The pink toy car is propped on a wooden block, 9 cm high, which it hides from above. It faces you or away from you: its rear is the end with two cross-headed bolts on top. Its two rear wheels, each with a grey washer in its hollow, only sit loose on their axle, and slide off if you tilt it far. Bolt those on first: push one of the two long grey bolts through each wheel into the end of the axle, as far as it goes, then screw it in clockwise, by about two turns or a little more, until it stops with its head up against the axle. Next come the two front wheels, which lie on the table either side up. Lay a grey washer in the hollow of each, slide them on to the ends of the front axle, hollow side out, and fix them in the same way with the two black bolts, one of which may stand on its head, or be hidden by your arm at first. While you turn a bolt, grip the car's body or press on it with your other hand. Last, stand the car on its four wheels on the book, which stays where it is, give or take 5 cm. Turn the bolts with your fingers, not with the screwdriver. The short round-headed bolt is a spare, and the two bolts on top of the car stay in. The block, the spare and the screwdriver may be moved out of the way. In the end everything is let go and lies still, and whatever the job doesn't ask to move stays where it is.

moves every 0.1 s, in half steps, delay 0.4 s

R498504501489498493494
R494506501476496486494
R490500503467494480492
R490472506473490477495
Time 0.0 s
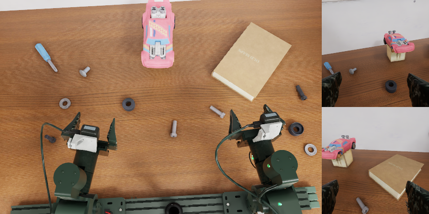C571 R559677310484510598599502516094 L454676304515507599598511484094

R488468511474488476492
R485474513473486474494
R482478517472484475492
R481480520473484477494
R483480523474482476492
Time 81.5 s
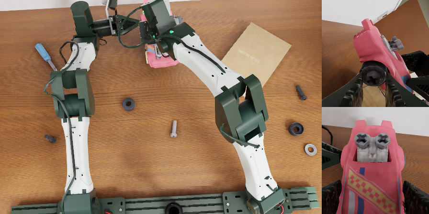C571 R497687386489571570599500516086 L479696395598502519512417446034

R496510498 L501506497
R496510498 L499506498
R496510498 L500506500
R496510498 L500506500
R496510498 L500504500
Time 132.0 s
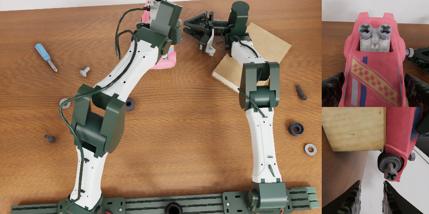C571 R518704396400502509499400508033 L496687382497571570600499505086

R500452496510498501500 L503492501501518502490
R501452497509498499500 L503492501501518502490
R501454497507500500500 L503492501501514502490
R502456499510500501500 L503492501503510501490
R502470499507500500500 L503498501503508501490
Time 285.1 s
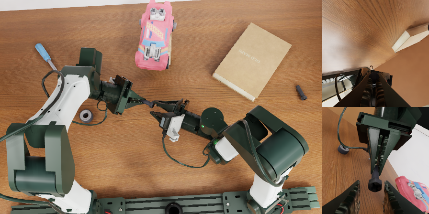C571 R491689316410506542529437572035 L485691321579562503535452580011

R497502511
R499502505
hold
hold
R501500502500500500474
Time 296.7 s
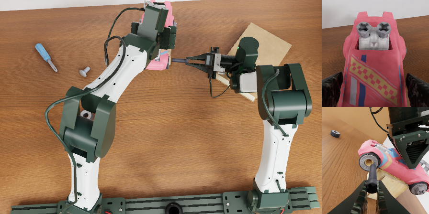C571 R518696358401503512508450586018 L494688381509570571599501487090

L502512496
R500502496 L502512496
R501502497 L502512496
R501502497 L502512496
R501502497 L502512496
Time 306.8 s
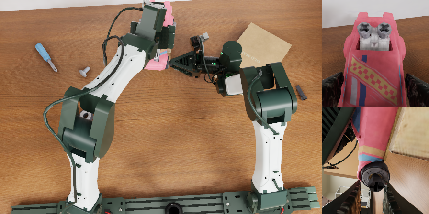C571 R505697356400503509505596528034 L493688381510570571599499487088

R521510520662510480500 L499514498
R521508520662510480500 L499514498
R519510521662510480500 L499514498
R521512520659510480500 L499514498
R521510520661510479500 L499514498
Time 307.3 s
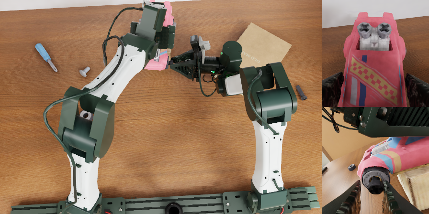C571 R505696356400502509509530595034 L493688381510570571599499487088

R521510520659510480500 L499514498
R515510519617510486500 L499514498
R512510516571508491500 L499514498
R505510513534508494500 L499514498
R502510511517508497500 L499514498
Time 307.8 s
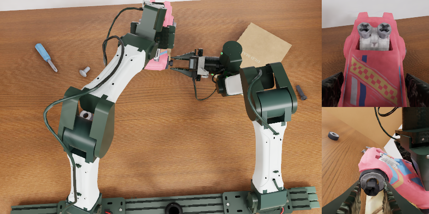C571 R505696356400501509506437577034 L493688381510570571599499487088

R502510511506508499500 L499514498
R502508511502508499500 L499514498
R503510512499508498500 L499514498
R508510514499510498500 L499514498
R509510516499510498500 L499514498
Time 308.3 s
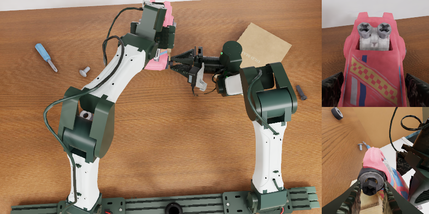C571 R505696355400501508503411546034 L493688381510570571599499487088

R509510516499510498500 L499514498
R509510516499510498500 L499514498
R508508514500508500500 L499514498
R509506511500508500500 L499514498
R508506509497506499500 L499514498
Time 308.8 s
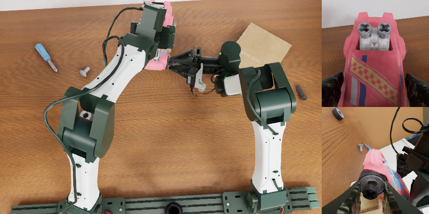C571 R504696355400501508502411546034 L493688381510570571599499487088

R505508504 L499514498
R503506501 L499514498
R503506501 L499514498
R502506499 L499514498
R502506499 L499514498
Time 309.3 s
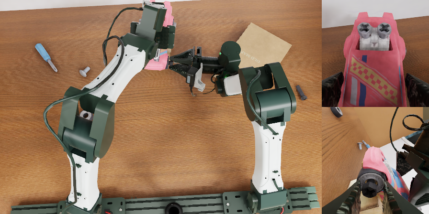C571 R504696356401502510503411545034 L493688381510570571599499487088

R502506499 L499514498
R502506499 L499514498
R502504499 L499514498
R502504499 L499514498
R502504499 L499514498
R502504499 L499514498
L499514498
L499514498
L499514498
L499514498
R497500499504500500500 L499514498
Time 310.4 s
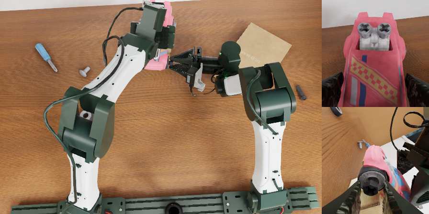C571 R505697356401502511503411546034 L493688381510570571599499487088

R498502501509502499500 L499514498
R496502500506502499480 L499514498
R494500501504500500480 L499514498
R495498503504500500489 L499514498
R494496501503500501495 L499514498
R494496501457502506500 L499514498
R495496503412502512500 L499514498
R494498501375504515506 L499514498
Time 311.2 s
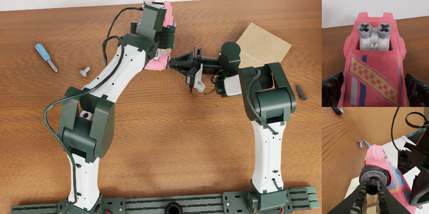C571 R505697356401502511503410544019 L493688381510570571599499487088

R494498501356504518500 L499514498
R495496503345504520500 L499514498
R495498503338504520500 L499514498
R495498503336504521500 L499514498
R495498503336504521500 L499514498
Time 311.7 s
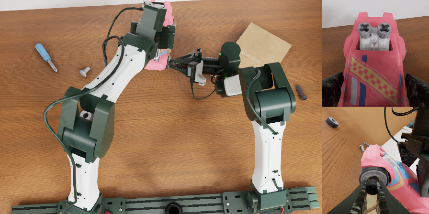C571 R505697356401502511507433574019 L493688381510570571599499487088

R495498503336504521500 L499514498
R495498503336504521500 L499514498
R495498503338504520500 L499514498
R495498503338504520500 L499514498
R495496503338504520500 L499514498
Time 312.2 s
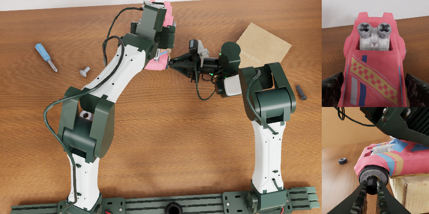C571 R505697357401503511512524596019 L493688381510570571599499487088

R495498503336504521500 L499514498
R495498503335504519500 L499514498
R495498503335506519500 L499514498
R496498505381504513500 L499514498
R496498505424504509500 L499514498
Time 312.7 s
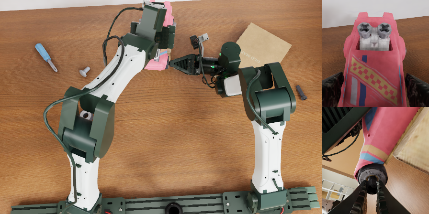C571 R505698357401503511507594533018 L493688381510570571599499487088

R496500505461502504516 L499514498
R496500505480502502516 L499514498
R502498508492504502510 L499514498
R511494512498506501500 L499514498
R518494515500506500500 L499514498
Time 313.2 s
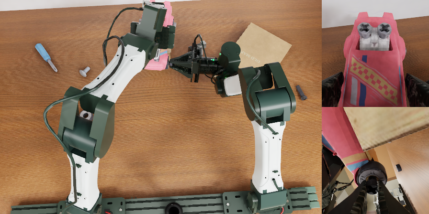C571 R505698357401503510499591459021 L493688381510570571599499487088

R523494517503508501500 L499514498
R515492514504506500500 L499514498
R507492508550502494500 L499514498
R500492504594500487500 L499514498
R499492503632498481500 L499514498
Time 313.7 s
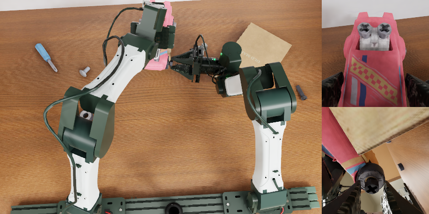C571 R506699358401504513497588452033 L493688381510570571599499487088

R499494503651498478500 L499514498
R499494503660498477500 L499514498
R499494503663498475500 L499514498
R499494503665498474500 L499514498
R499494503668498475500 L499514498
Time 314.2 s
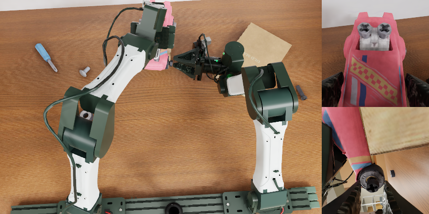C571 R508699359401504514502599488033 L493688381510570571599499487088

R499492503668496475500 L499514498
R499494503668496475500 L499514498
R499492503668496475500 L499514498
R499492503668496475500 L499514498
R499492503668496475500 L499514498
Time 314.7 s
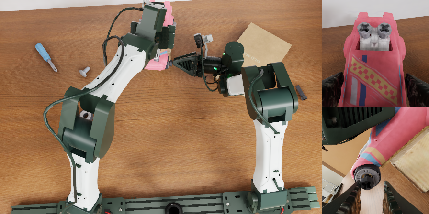C571 R508698359401503515513567573034 L493688381510570571599499487088

R499492503668496475500 L499514498
R499492503666496476500 L499514498
R499492503666496476500 L499514498
R496492500622496483500 L499514498
R489492497577496490500 L499514498
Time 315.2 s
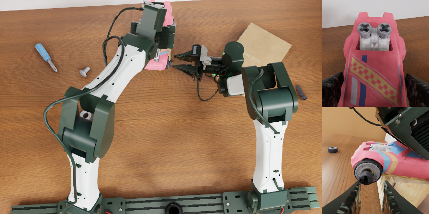C571 R508698359401503515513465593034 L493688381510570571599499487088

R485492495541496495500 L499514498
R482492492524496498500 L499514498
R481492490515494498500 L499514498
R481492490511496498500 L499514498
R483492494507496500500 L499514498
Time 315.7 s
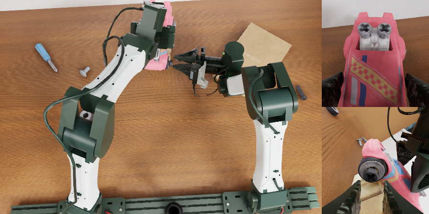C571 R508698358401502514506416553034 L493688381510570571599499487088

R488490495507498500500 L499514498
R489492497505498501500 L499514498
R489492497 L499514498
R489494497 L499514498
R492496498 L499514498
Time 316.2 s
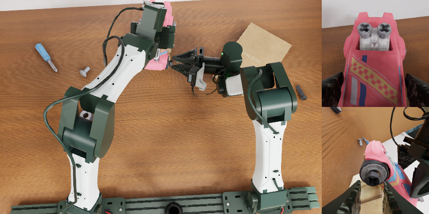C571 R507698357401502513504412548034 L493688381510570571599499487088

R495496499 L499514498
L499514498
L499514498
L499514498
L499514498
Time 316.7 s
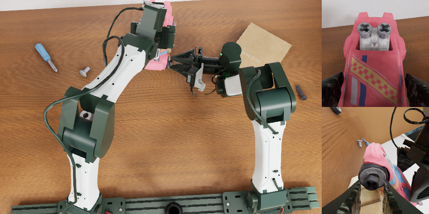C571 R505697357401502512504411546034 L493688381510570571599499487088

L499514498
L499514498
R496498500511500498500 L499514498
R490498499521500497500 L499514498
R493498500521500497500 L499514498
R496498500517500497500 L499514498
R498496501511500498481 L499514498
R498496501506500499481 L499514498
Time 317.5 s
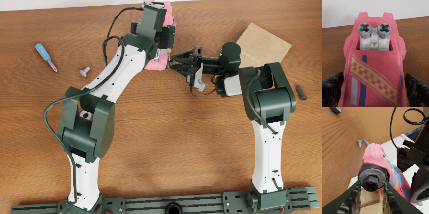C571 R505697357401502512504410544034 L493688381510570571599499487088

R498498501504500500490 L499514498
L499514498
R500498500456500504500 L499514498
R500496500409500511500 L499514498
R498496501371502517507 L499514498
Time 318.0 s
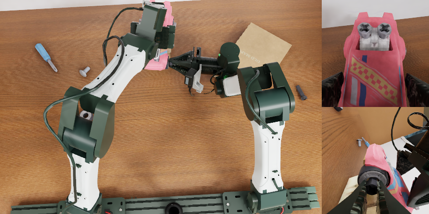C571 R504697357401502513503408539019 L493688381510570571599499487088

R500494500350502520500 L499514498
R500496500341502520500 L499514498
R500496500336502521500 L499514498
R501494502335504522500 L499514498
R501494502332504521500 L499514498
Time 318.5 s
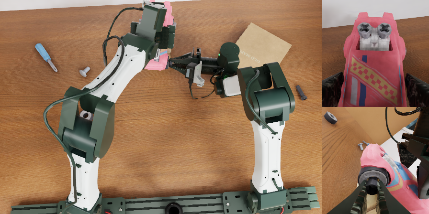C571 R504697357401502513509436577019 L493688381510570571599499487088

R499494503332504521500 L499514498
R502494503332504521500 L499514498
R502494503332504521500 L499514498
R500494504332506521500 L499514498
R501494506332506521500 L499514498
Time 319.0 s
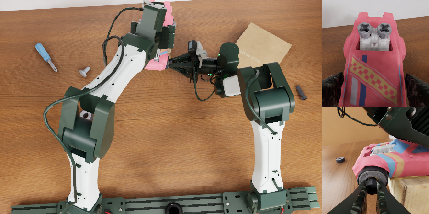C571 R504698357401503512513520597019 L493688381510570571599499487088

R501494506332506521500 L499514498
R501496506332506521500 L499514498
R502496508331506519500 L499514498
R502496508376506514500 L499514498
R502498508423506510500 L499514498
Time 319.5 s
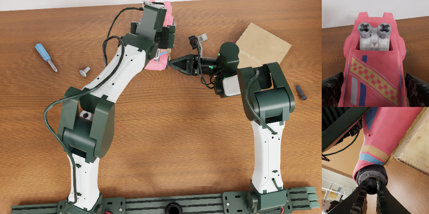C571 R504698357401503511506597526019 L493688381509570571599499487088

R502498508461504504516 L499514498
R502498508480504502516 L499514498
R510498510491506501510 L499514498
R516496512496506500500 L499514498
R522496515498506501500 L499514498
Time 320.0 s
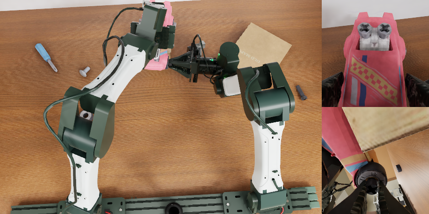C571 R504698357401503511499591460022 L493688381509570571599499487088

R525494516500508500500 L499514498
R524494514501506502500 L499514498
R520494511547504494500 L499514498
R516494507591502486500 L499514498
R513496506630500481500 L499514498
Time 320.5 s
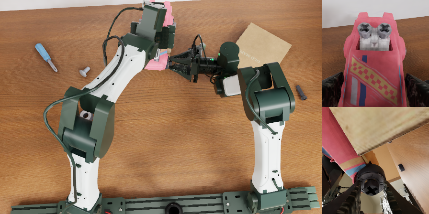C571 R504699357401504512497588453034 L493688381509570571599499487088

R513496506648500477500 L499514498
R513496506657500476500 L499514498
R513496506662498476500 L499514498
R512496505663498475500 L499514498
R512496505666498476500 L499514498
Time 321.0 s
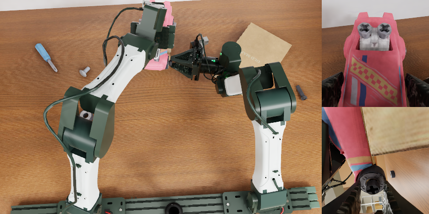C571 R506698359401504514502599489034 L493688381509570571599499487088

R512494505666498476500 L499514498
R512496505666498476500 L499514498
R512496505666498476500 L499514498
R512496505665498474500 L499514498
R512496505665498474500 L499514498
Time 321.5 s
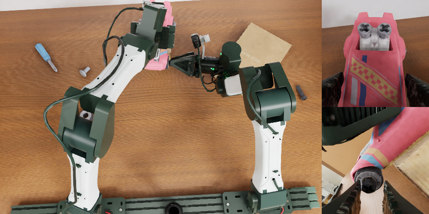C571 R506698359401503515513566574034 L493688381509570571599499487088

R512496505666498476500 L499514498
R512494505666498476500 L499514498
R512494505666498476500 L499514498
R506496503619498482500 L499514498
R503496501575498489500 L499514498
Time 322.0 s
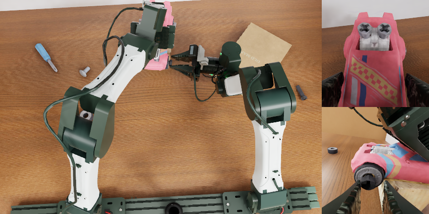C571 R505698358401503514513474596034 L493688381509570571599499487088

R498496497539498496500 L499514498
R494496494521496497500 L499514498
R493498495511496498500 L501514497
R493498495506496499500 L499514498
R495496496506498499500 L499514498
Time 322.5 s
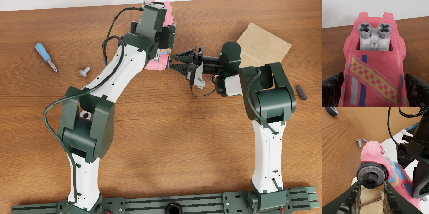C571 R505697358401502514506415552034 L493688381509570571599499487088

R499496498 L499514498
R500494500 L499514498
R500494500 L499514498
R502494499 L499514498
R502494499 L499514498
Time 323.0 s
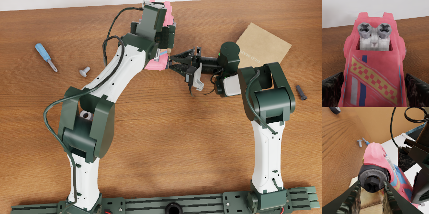C571 R504698357401502513504412548034 L493688381509570571599499487088

R502494499 L499514498
R502494499 L501514497
R502494499 L499514498
R502494499 L499514498
R500494500 L499514498
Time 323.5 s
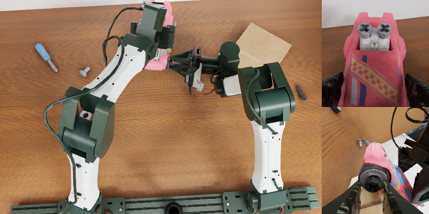C571 R504698357401502513504411546034 L493688381509570571599499487088

R500494500 L499514498
R500494500 L499514498
R499490498507498500500 L499514498
R498490497513498502500 L499514498
R498492497513498502500 L499514498
R498498497507498500500 L499514498
R498504497502498499481 L499514498
R498504497500498500481 L499514498
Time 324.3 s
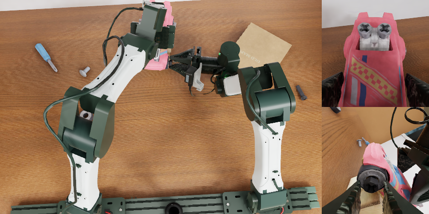C571 R504697357401502513504411545034 L493688381509570571599499487088

R498502497500498500490 L499514498
L501514497
R498498501457500506500 L499514498
R498500501412502512500 L499514498
R498498501373502516507 L501514497
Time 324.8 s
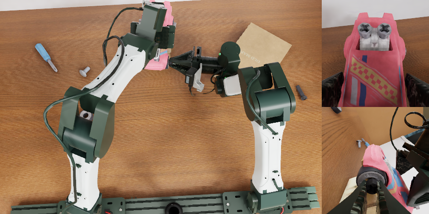C571 R504696357401502512504409542019 L493688381509570571599499488088

R498500501353502518500 L499514498
R498500501343502519500 L499514498
R498498501338502520500 L501514497
R498498501336502521500 L501514497
R498498501335502522500 L499514498
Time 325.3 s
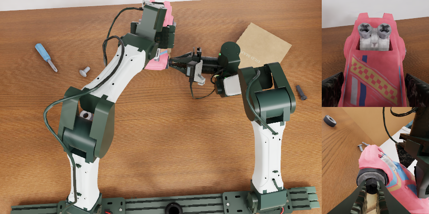C571 R504696357401502513509439579019 L493688381509570571599499488088

R498498501335502522500 L499514498
R498498501335502522500 L501514497
R498500501335502522500 L501516497
R498500501334502520500 L501516497
R498502501334502520500 L500516496
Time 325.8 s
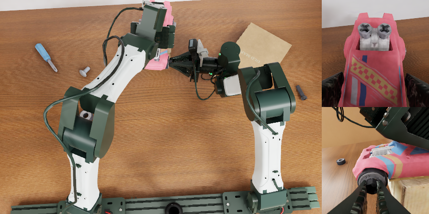C571 R504696357401502513513522597018 L493688381509570571599499488088

R500500500335502522500 L500516496
R500500500335502522500 L501516497
R500500500335502522500 L500516496
R500502500382500515500 L500516496496502505490
R500502500427500510500 L500516496496502505490
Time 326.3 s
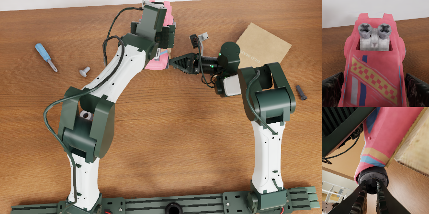C571 R504697358401503513507594533018 L493688381509570571599499488087

R500502500464500505516 L500516496496502505490
R501502502483500503516 L500516496496502505490
R508504507491502501510 L501516497
R515504510496504500500 L501516497
R520504514497506499500 L501514497
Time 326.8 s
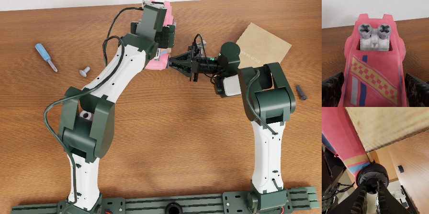C571 R504697357401502513497591459021 L493687381509569571599499488087

R522504515497506499500 L501516497
R522504515 L501516497
R519502512544504493500 L501516497
R511502507589502486500 L501516497
R508502507625500481500 L501516497
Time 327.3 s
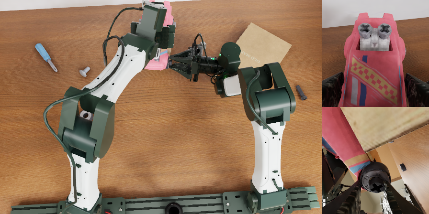C571 R505697358401502513496589454034 L493688381509570571599499488087

R508502507645500479500 L501514497
R508502507654500476500 L501516497
R508502507659500475500 L501516497
R508502507663500475500 L501516497
R508500507663500475500 L501516497
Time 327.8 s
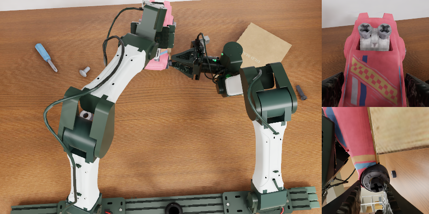C571 R506697358401502514501599490034 L493688381509570571599499488087

R508500507664500477500 L501516497
R508500507664500477500 L501516497
R508502507663500475500 L501516497
R508504507663500475500 L501516497
R508504507663500475500 L501516497
